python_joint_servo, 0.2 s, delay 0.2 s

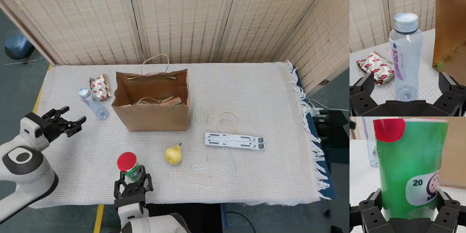R joints 58 9 8 -150 -121 121 114, 335 149 140, 91 24 -35, 26 -97 1, 65. L joints 112 67 -80 -147 -15 185 52, 548 407 179, 81 -41 -43, -45 -89 0, 85. Camera 233 -19 903, 40 2 -91, 5 -100 0
right.servo_j([1.014, 0.157, 0.140, -2.620, -2.103, 2.115, 1.998])
right.gripper.move(0.065)
left.servo_j([1.949, 1.169, -1.401, -2.573, -0.263, 3.234, 0.914])
left.gripper.move(0.085)

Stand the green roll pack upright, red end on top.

right.servo_j([1.043, 0.227, 0.155, -2.659, -2.191, 1.927, 2.119])
right.gripper.move(0.025)
